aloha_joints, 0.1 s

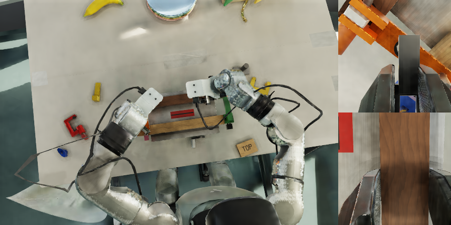R joints -89 -34 74 27 32 35 63, 338 -15 83, -1 42 -91, 100 5 1, 30. L joints -109 69 -94 -1 -83 76 -24, 280 174 124, 7 -5 -100, -72 -69 -2, 14. Camera 176 101 833, 16 -2 -99, -10 -99 0
[-1.910, 1.205, -1.647, -0.010, -1.447, 1.319, -0.413, 0.17, -1.560, -0.600, 1.292, 0.474, 0.556, 0.617, 1.101, 0.37]

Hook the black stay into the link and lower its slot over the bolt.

[-1.893, 1.237, -1.631, -0.039, -1.458, 1.297, -0.384, 0.00, -1.560, -0.600, 1.292, 0.474, 0.556, 0.617, 1.101, 0.00]
